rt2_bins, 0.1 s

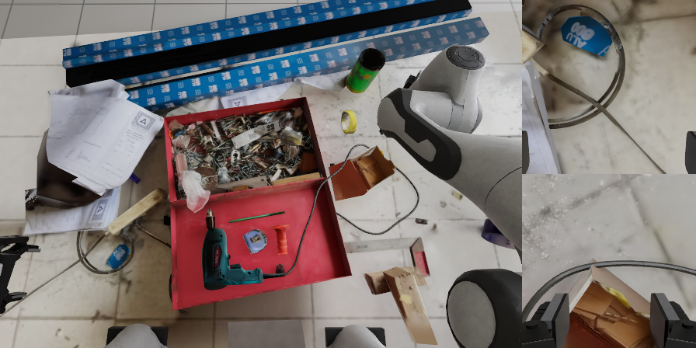R 620 -433 162, -3 -4 -100, -44 -90 5, 45. L 234 463 294, 0 0 -100, -99 11 0, 83. Camera 279 -41 927, 27 0 -96, 0 -100 0

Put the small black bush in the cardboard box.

0 111 117 128 128 128 103 125 128 128 128 128 128 128 4
